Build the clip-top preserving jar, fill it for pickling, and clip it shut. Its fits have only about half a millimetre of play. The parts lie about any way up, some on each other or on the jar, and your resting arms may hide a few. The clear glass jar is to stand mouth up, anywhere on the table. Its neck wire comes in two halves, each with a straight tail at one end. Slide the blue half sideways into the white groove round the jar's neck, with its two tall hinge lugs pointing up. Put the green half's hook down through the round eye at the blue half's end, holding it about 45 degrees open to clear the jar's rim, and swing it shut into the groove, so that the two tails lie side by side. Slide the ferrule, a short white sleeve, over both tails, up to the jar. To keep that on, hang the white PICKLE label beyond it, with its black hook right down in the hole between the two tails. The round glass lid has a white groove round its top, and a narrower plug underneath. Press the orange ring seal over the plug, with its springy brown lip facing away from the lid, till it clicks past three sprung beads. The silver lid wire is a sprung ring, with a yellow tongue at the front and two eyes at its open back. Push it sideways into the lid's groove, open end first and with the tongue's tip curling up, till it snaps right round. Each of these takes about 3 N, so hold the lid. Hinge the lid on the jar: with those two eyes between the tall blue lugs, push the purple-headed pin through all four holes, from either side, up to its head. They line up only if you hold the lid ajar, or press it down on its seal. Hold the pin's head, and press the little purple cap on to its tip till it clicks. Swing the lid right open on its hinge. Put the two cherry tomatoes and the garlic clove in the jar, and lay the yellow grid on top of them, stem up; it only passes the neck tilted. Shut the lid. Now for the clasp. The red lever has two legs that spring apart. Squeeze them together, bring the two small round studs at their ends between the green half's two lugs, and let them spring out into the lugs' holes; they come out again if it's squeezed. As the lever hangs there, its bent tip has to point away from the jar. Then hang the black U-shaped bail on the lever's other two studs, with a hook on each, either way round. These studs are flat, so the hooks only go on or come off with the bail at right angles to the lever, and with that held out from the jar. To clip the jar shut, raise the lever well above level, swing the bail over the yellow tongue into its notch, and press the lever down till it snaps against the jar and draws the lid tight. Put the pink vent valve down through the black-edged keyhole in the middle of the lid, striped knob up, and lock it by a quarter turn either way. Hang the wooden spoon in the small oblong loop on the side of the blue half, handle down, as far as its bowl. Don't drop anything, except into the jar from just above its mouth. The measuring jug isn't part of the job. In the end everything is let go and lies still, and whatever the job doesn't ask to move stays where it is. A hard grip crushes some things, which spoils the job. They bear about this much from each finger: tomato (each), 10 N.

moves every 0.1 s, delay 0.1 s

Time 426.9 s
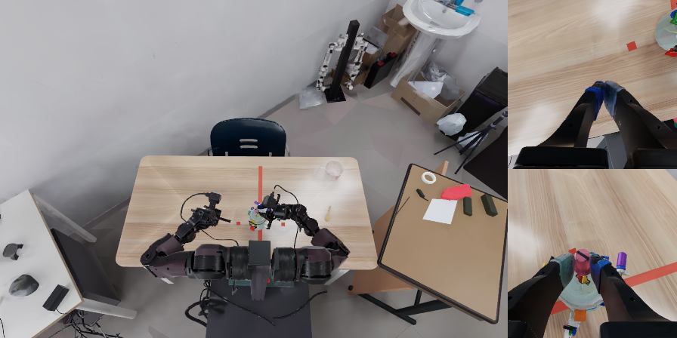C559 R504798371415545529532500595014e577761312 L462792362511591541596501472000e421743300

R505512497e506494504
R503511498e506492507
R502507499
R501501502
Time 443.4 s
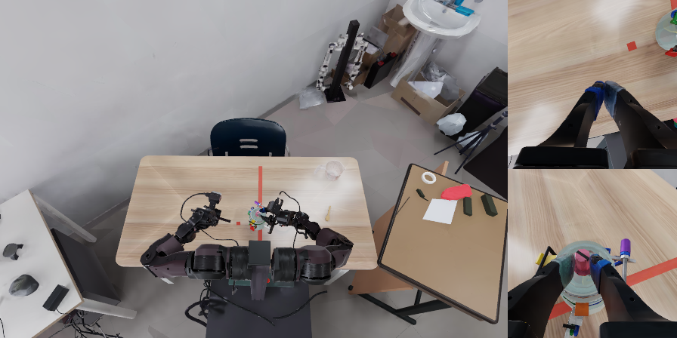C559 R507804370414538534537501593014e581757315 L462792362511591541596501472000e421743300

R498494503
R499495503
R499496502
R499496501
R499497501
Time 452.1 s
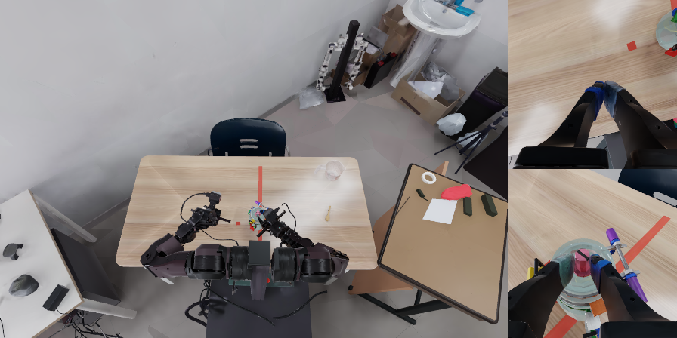C559 R507805371440532574577498563014e576764303 L462792362511591541596501472000e421743300

R500501498499518501500
R500501498499518501500
R500501498498518501500
R500501498498517501500
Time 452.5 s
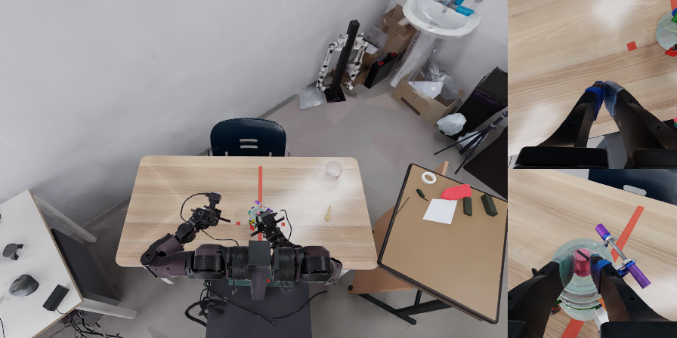C559 R507805371461532586591498542014e571768299 L462792362511591541596501472000e421743300

R500502498498510501500e483508485
R499501499499503501500e490504488
hold
hold
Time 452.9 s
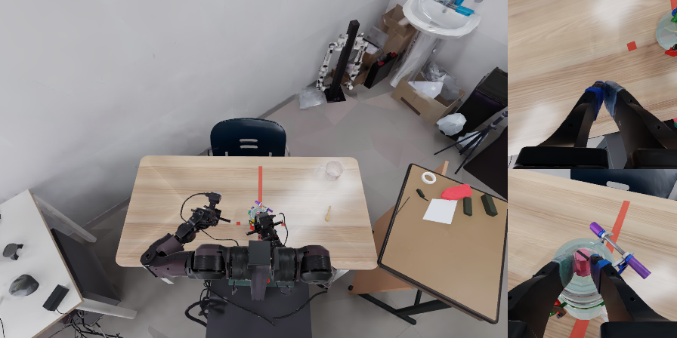C559 R507805371469532589594499534014e566771295 L462792362511591541596501472000e421743300

hold
hold
hold
hold
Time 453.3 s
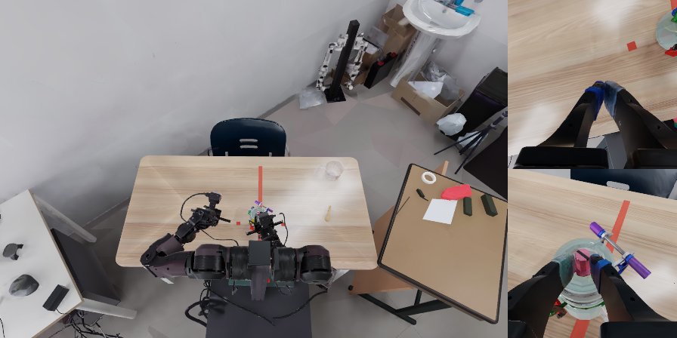C559 R507805371468532589594499534014e566771295 L462792362511591541596501472000e421743300

hold
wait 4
R501500499500500500514
R500498499500500500513
R500498500500500500508
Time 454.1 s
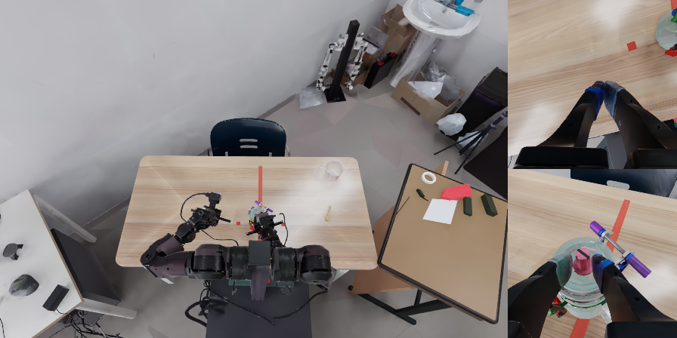C559 R507805371468533589594499534025e566771295 L462792362511591541596501472000e421743300

Re497501495
R500499500501492500500e506498497
R501499500500485500500
R505499502501482499500
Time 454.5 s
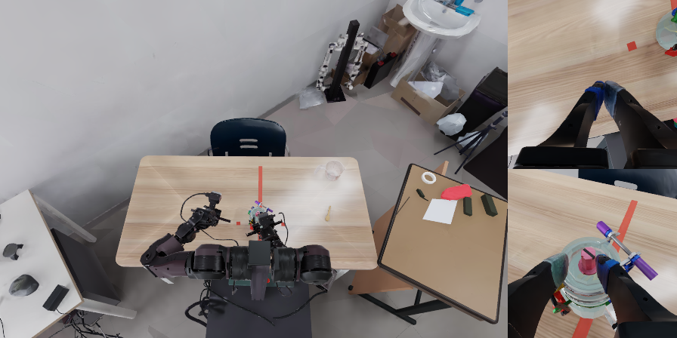C559 R506805369458533585590500544026e568770295 L462792362511591541596501472000e421743300

R505499503501481499500
R504498504501481499500
R504498505501481499500
R503498504502481499500
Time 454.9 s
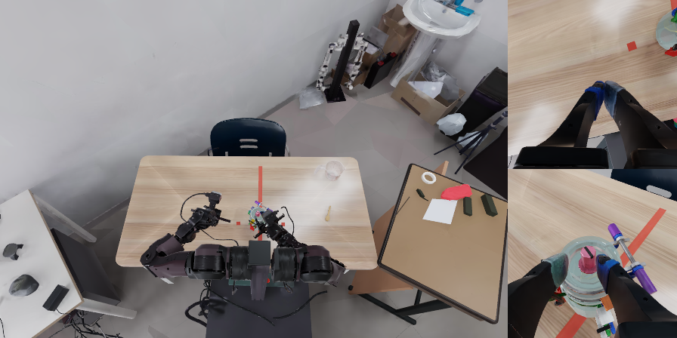C559 R506805369436533570574501567026e575766299 L462792362511591541596501472000e421743300

R503499504502481499500
R503499504501481499500
R503499504501481499500
R503498504501481499500
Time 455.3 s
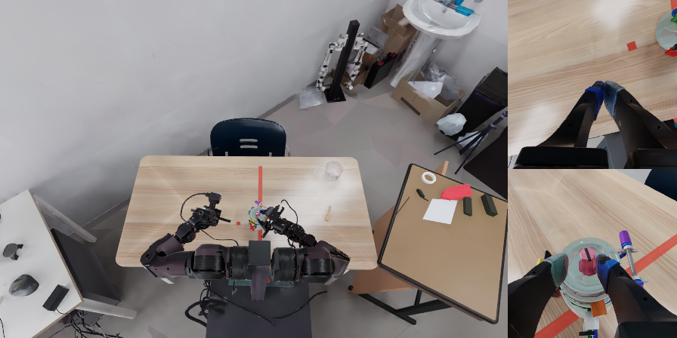C559 R506805369420533550553501585026e578763306 L462792362511591541596501472000e421743300

R503499504502481499500
R503499505502489499500
R503499506
R499498502
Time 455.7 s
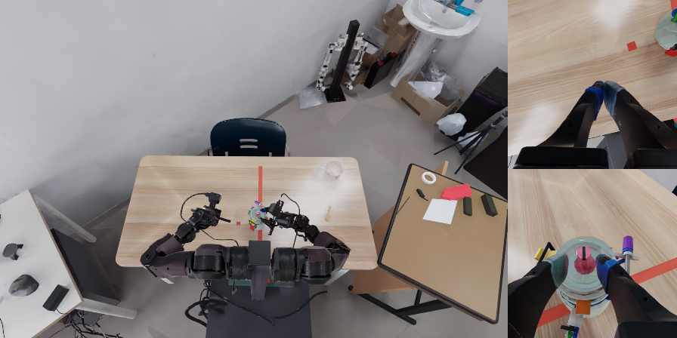C559 R507805370413533537539500592026e578761312 L462792362511591541596501472000e421743300

R499499501
R499499501
R499499501
R500499502
R500499502
hold
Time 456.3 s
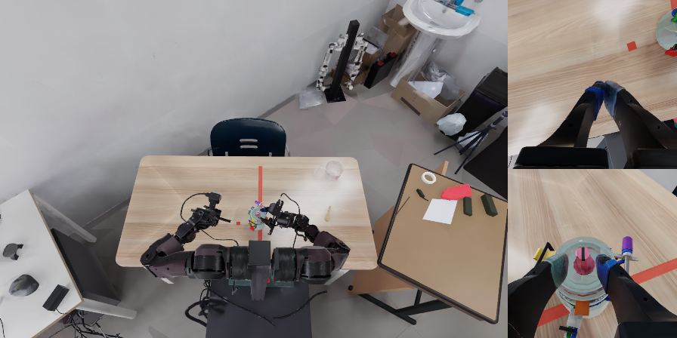C559 R507805370413533536539500592026e578761312 L462792362511591541596501472000e421743300

hold
hold
R500499500500500500495
R500499500500500500495
R500499500500500500492
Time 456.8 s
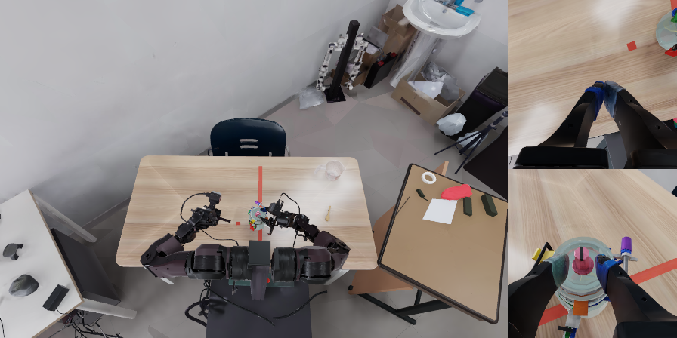C559 R507805370413533536539500592022e578761312 L462792362511591541596501472000e421743300

R500499500500500500494
hold
hold
hold
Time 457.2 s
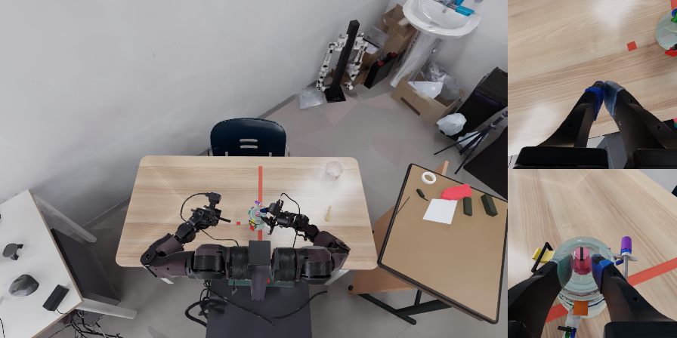C559 R507805370413533536538500592017e578761312 L462792362511591541596501472000e421743300

hold
R500500500500500500495
R500500500500500500495
hold
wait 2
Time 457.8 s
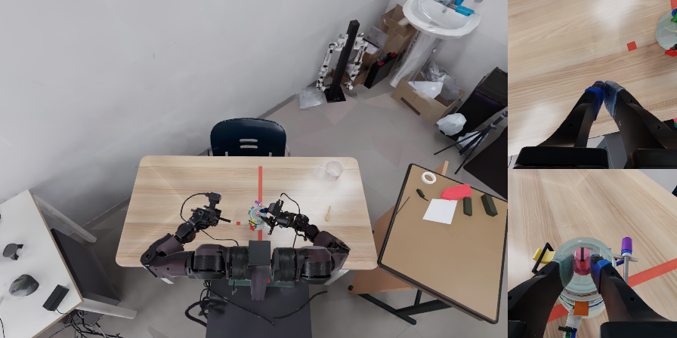C559 R507805370413533536538500592014e578761312 L462792362511591541596501472000e421743300

hold
R500500500500500500495
R500500500500500500506
hold
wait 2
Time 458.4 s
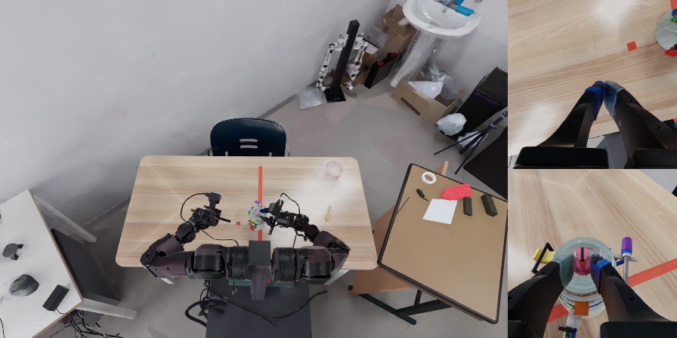C559 R507805370413533536538500592014e578761311 L462792362511591541596501472000e421743300

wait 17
R500501500
R500501500500506500500
R500501500500512501500
R500501499500514501500
R501501498499514501500
R501501498499514500500
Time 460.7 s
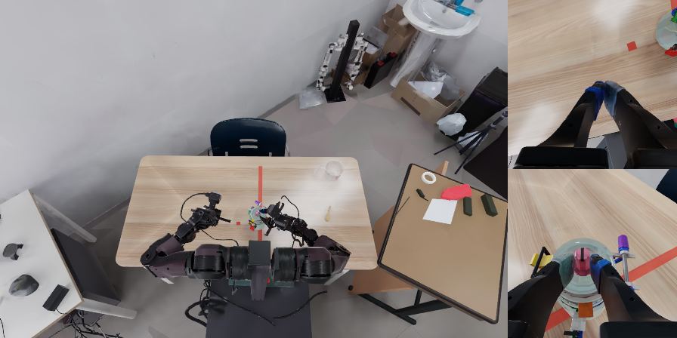C559 R506805371420533550553499585014e578762307 L462792362511591541596501472000e421743300

R500501498499515500500
R500501499499515501500
R500501499499515501500
R500501499499515501500
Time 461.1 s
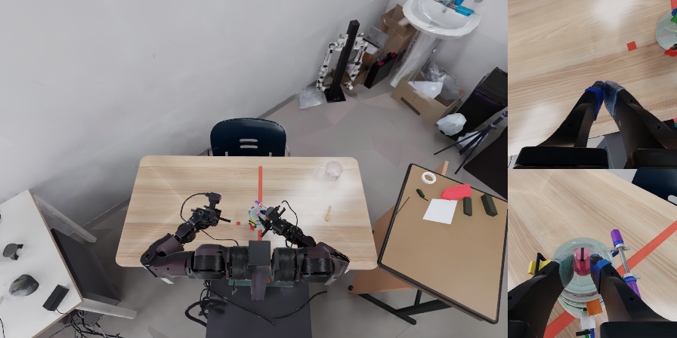C559 R507805371432533565569499572014e577764302 L462792362511591541596501472000e421743300

R500501499500514500500
R500501498500514500500
R500501498500514500500
R500501498499515501500
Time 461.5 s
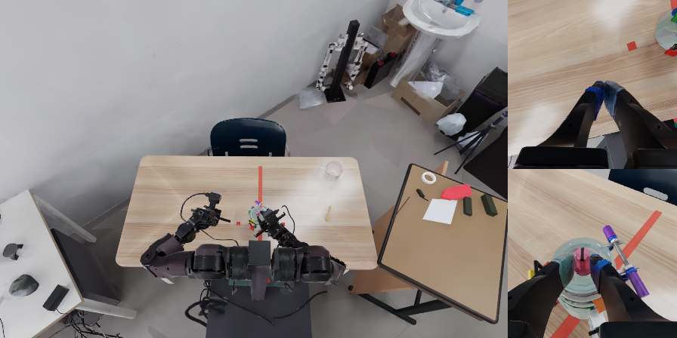C559 R507805371446532578582498558014e573767298 L462792362511591541596501472000e421743300

R500501498499515501500
R499501498500508500500
R499501498
hold
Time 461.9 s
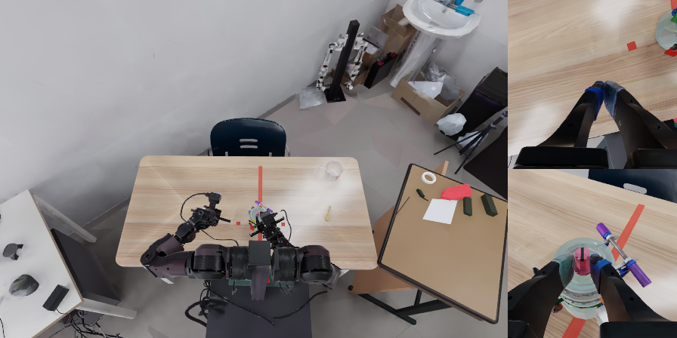C559 R507805371456532584588499547014e570769295 L462792362511591541596501472000e421743300

hold
hold
hold
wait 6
R500501500499500500514
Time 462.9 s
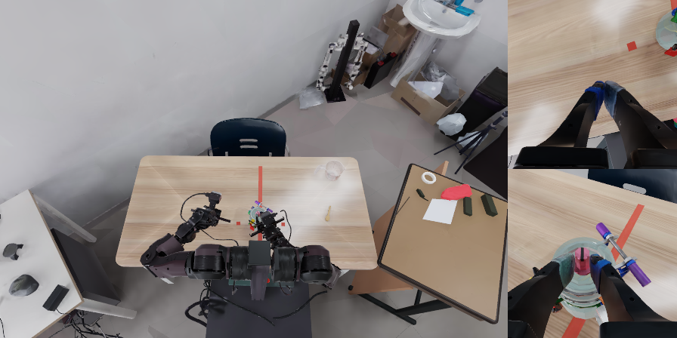C559 R507805370456532584588498547014e570769295 L462792362511591541596501472000e421743300

R500501500499500500511
R500500500500500500507
hold
hold
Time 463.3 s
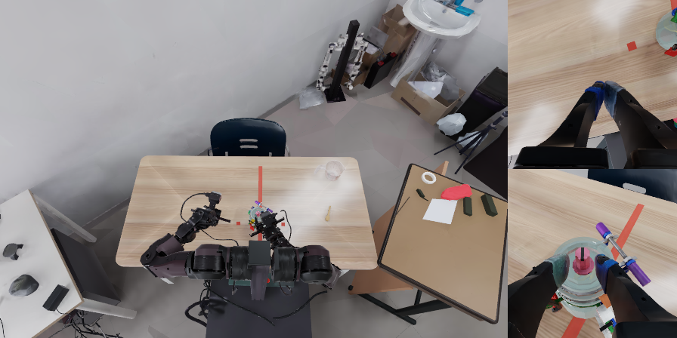C559 R507805370456532584588498547024e570769295 L462792362511591541596501472000e421743300

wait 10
R502496497
R504491493
R510485489
R515482486
R526492491498505499510
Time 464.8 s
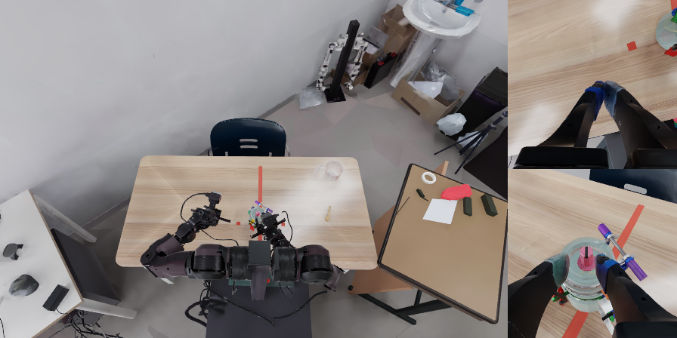C559 R509800366455533583588500547024e574767292 L462792362511591541596501472000e421743300

R535503496496510499510
R539509499495512499506e507493482
R538510500495511499500e505494482
R538512502495510499500
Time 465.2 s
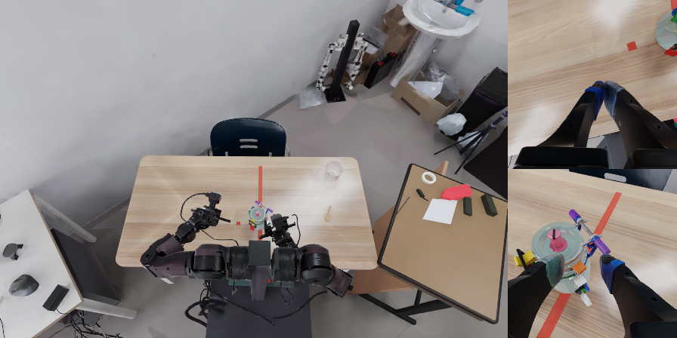C559 R523803365468538587594501534034e578764287 L462792362511591541596501472000e421743300

R538513502495510499500
R527509502497507499500
R528510501497508499500
R533511502496509499500
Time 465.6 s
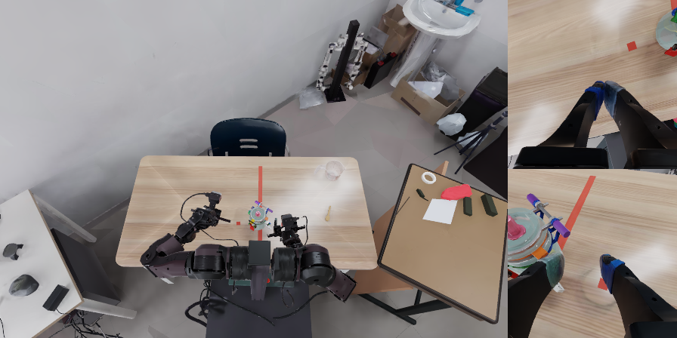C559 R533806366477543587597504523034e580762284 L462792362511591541596501472000e421743300

R540514502495510498500
R529510502497507498500e499499492
R529510502497508499500e497500492
R533512502496510500500
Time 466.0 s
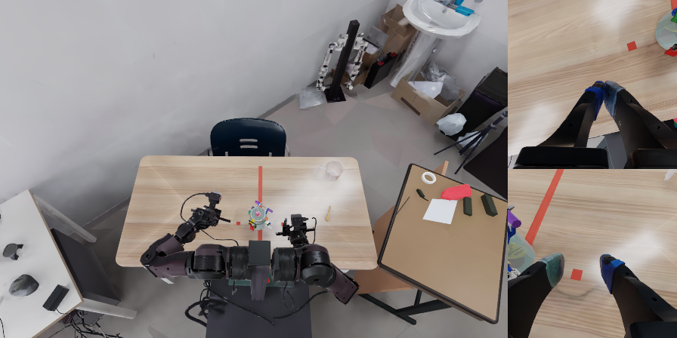C559 R546811367488548587599503512034e580761282 L462792362511591541596501472000e421743300

R538514502495511499500
R527509502497507499500
R528509501497507499500
R533511501496509499500
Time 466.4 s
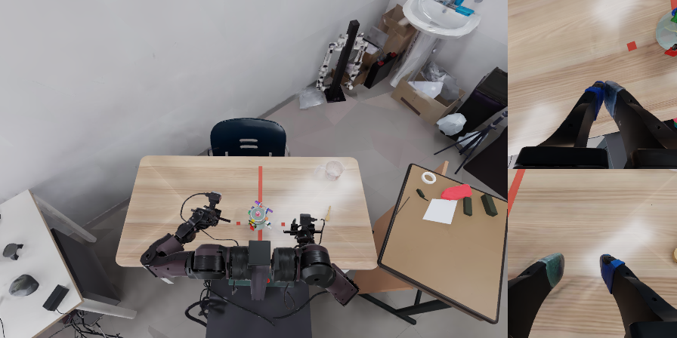C559 R557815367498553585600504500034e580761281 L462792362511591541596501472000e421743300

R540513502495511498500
R528509502496507499500
R528508503497507499500
R533509505497509499500
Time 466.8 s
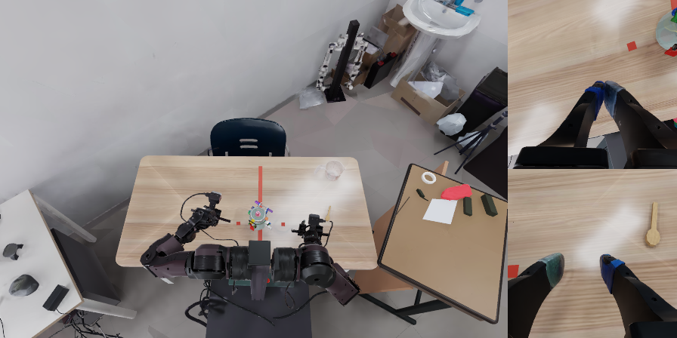C559 R568820366508558581599503488034e581761282 L462792362511591541596501472000e421743300

R539511505496511498500
R529507505497507499500
R523504505498506499500
R522504504498506499500
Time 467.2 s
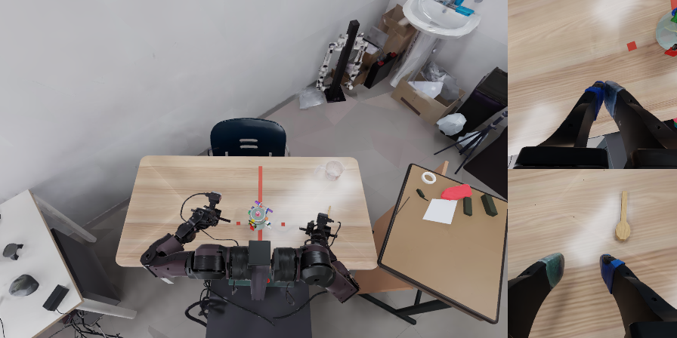C559 R580825367518563576597500477034e581761283 L462792362511591541596501472000e421743300

R521504504499506499500
R518503504499505500500
R514502504499504500500
R512501504
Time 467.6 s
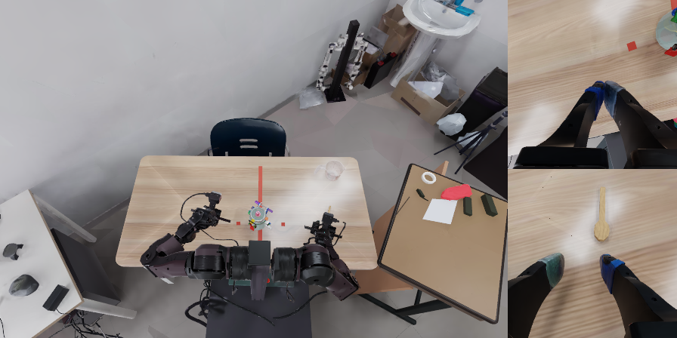C559 R586827367523565573596499471034e581761285 L462792362511591541596501472000e421743300

R510500503500502500500
R510500503500503500500
R510500503
R510500504500503499500
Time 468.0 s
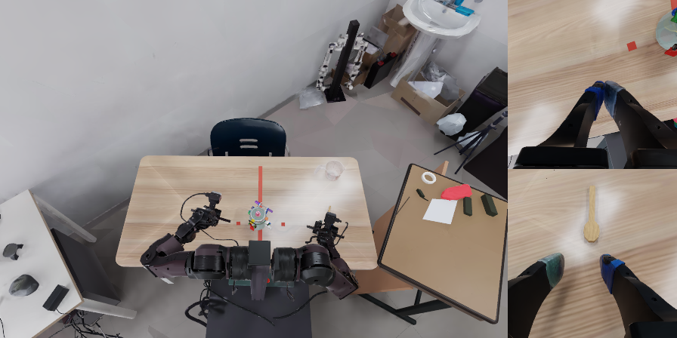C559 R589828367525566571595499468034e581762286 L462792362511591541596501472000e421743300

R507500503
R504498503
R502499502
R502499502
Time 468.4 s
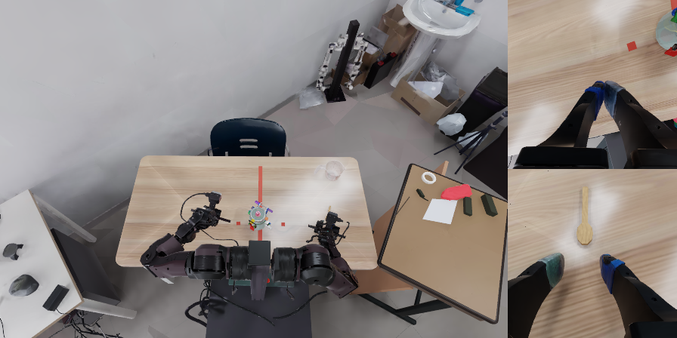C559 R591828367526566571594498467034e581762287 L462792362511591541596501472000e421743300

R502499502
R501498503
R501499502
hold
hold
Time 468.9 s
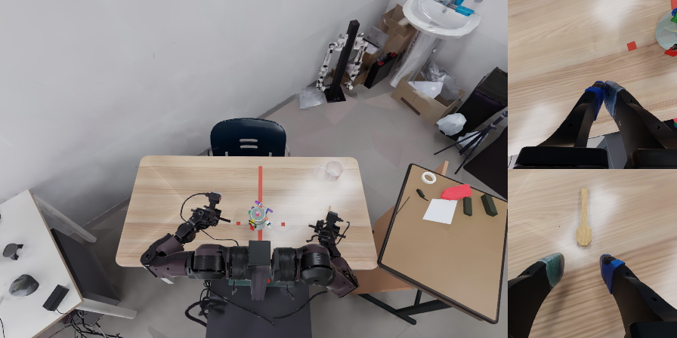C559 R591828368527566571594498467034e580762288 L462792362511591541596501472000e421743300

R502505507
R504509513500500501500
R502507511
R501506509
R501508509
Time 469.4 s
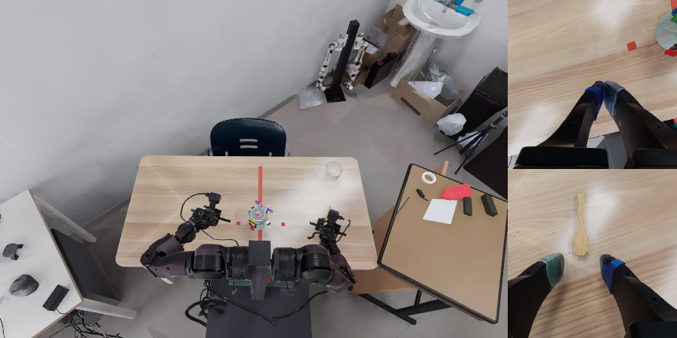C559 R593831372527566570594499465034e579764291 L462792362511591541596501472000e421743300

R501507509499498500500
R501506508
R501503505
R500504503
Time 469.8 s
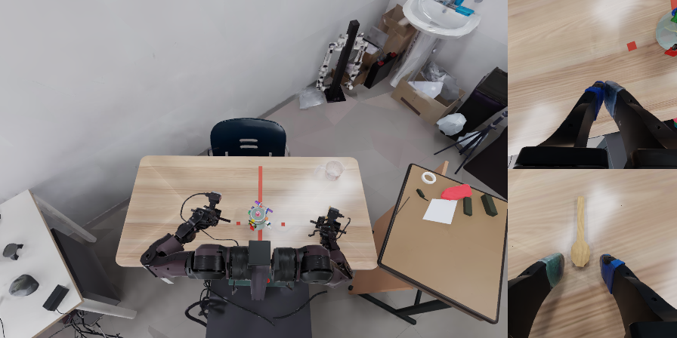C559 R594833375526566570594499466034e578765295 L462792362511591541596501472000e421743300

R500505504
R500505505
R500505506
R500503504
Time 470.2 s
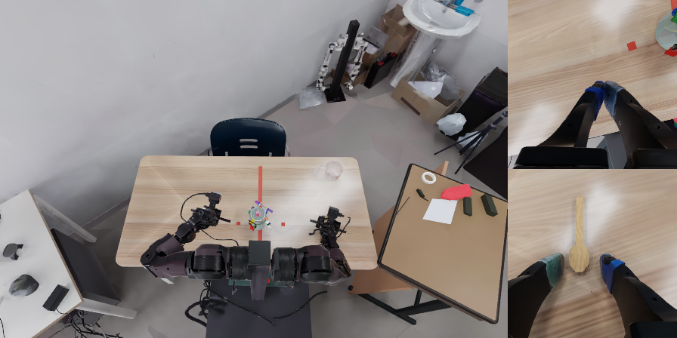C559 R595835376526567570594499466034e577765297 L462792362511591541596501472000e421743300

R499501502
R498501500500499500466
R498501500500499499466
R499501500500499499480
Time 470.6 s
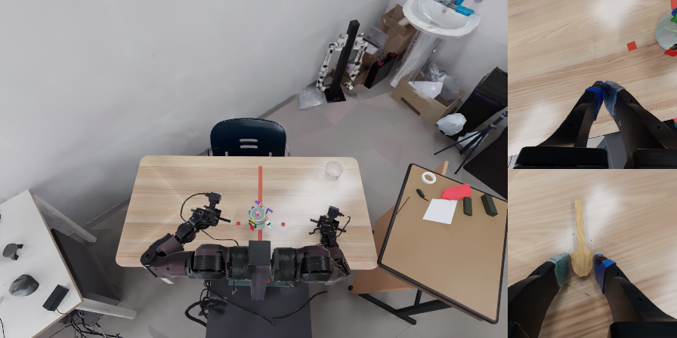C559 R595835377526566570594499466020e576765298 L462792362511591541596501472000e421743300

R499501500500499500481
R499501499500500500481
R499500499500500500481
hold
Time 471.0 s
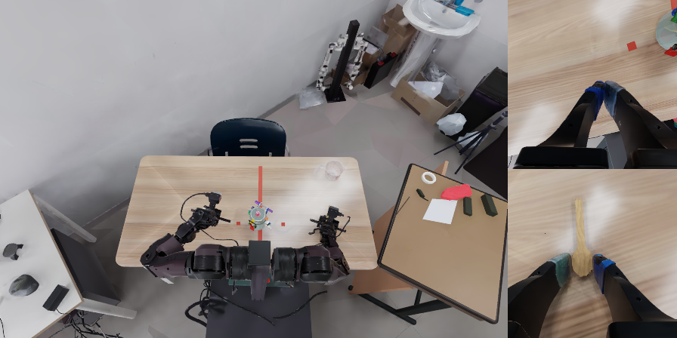C559 R595835377526566571594499466020e576765298 L462792362511591541596501472000e421743300

hold
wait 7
R497486496 L503500499505505501518
R493473492 L507501498510510503518
R496475493 L505502495507509503513
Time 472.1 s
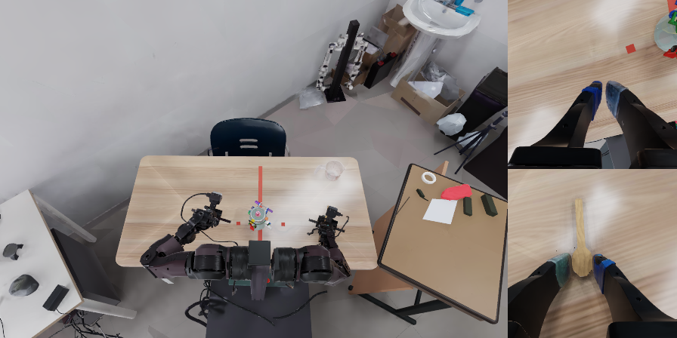C559 R592830376525566570594500466020e578764295 L463792363513587547594504466016e421742299

R490478494498494500490 L505504494506508503500
R480478493496489501490 L505502496508509503500
R477474494497487501490 L507503494508510503500
R475477493496487501490 L506503495508509504500
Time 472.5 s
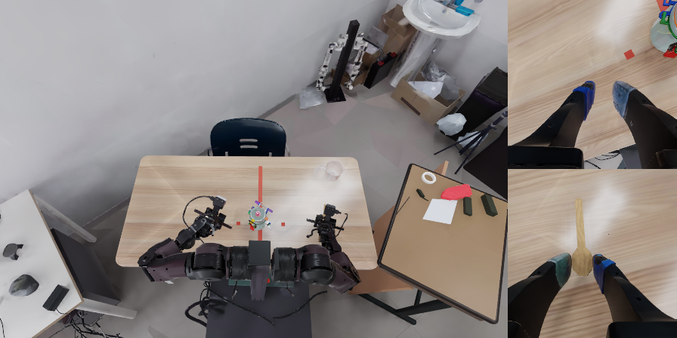C559 R585822373516569571597500478020e584760290 L466792362516582555589512457018e420740296

R473478493496487501490 L507503494507510503500
R472478494496487501490 L507503495508510503500
R471478493496487501490 L506503495508509504500
R471478493496487501490 L507503494508509503500
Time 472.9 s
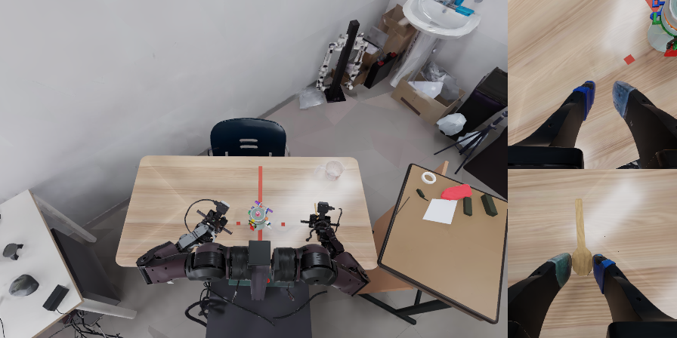C559 R573813371502573568600501495020e589754288 L468793361519576562582522448018e419739295

R471478493496487501490 L508502495508510502500
R471478493496487501490 L507503495508510503500
R471477495496487501490 L506503495508509504500
R471477496497487501490 L505504495508509504500
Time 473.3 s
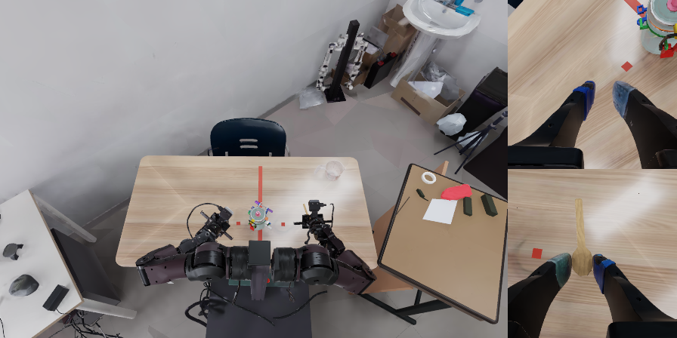C559 R561806367489578562599504512020e592750289 L472793360526568569574532440018e419738293

R470477497497487501490 L505504496508509503500
R468478495497487502490 L505504496508509503500
R469479496497487502490 L505504496508509503500
R467485495497485501490 L506504495509510504500
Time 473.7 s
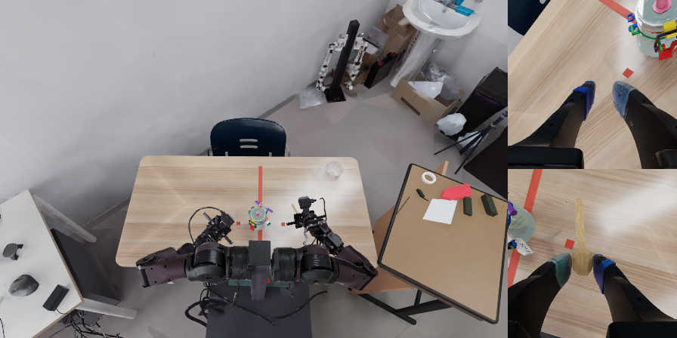C559 R549798364478581554596507528020e592750293 L475793359533559573565542436018e419738292

R464490496497484502490 L507504495510511504500
R471494497497487502490 L506504496507508503500
R472495498497488502490 L505504497507508503500
R467497496497486502490 L507502497510510503500
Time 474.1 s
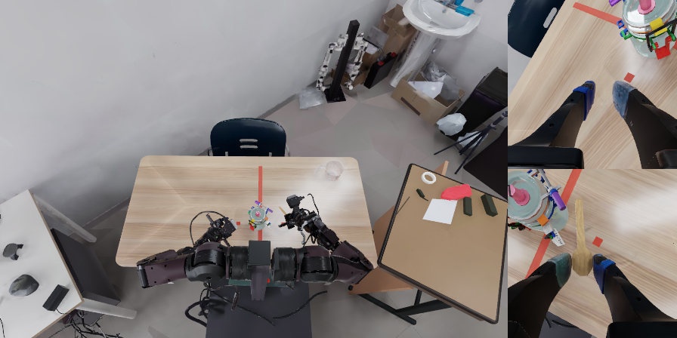C559 R537796362466583544588512545020e590753299 L477794358541552575553553434018e419739292

R470498496498488502490 L505503497508508503500
R471499497497488501490 L506504496508508502500
R468500496496486501490 L508503497510510503500
R471498497497488502490 L506504496508508503500
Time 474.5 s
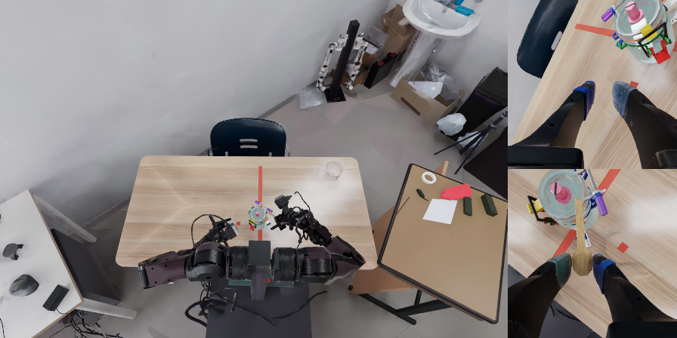C559 R523796359457584532578518560020e585757305 L480795356549544575542564436018e420740291

R472498497497488501490 L507502497508508502500
R468499495496486501490 L508502497510510503500
R470499496497488502490 L506502498508508503500
R475499497497490502490 L505501499508507502500
